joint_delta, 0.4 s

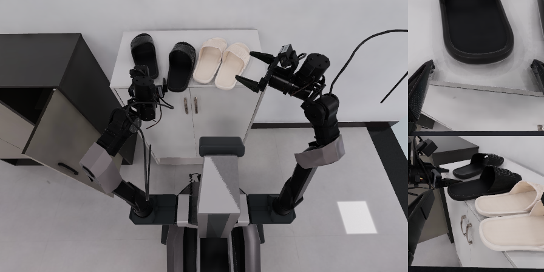R joints 35 102 -149 42 26 -5, 303 -84 633, 48 87 6, 87 -48 0, 106. L joints -34 83 -103 33 41 -7, 367 247 495, 94 13 -31, 14 -99 0, 100. Camera -166 48 1080, 46 0 -89, -1 -100 0

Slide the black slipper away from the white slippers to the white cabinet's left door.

L549551449496478501499
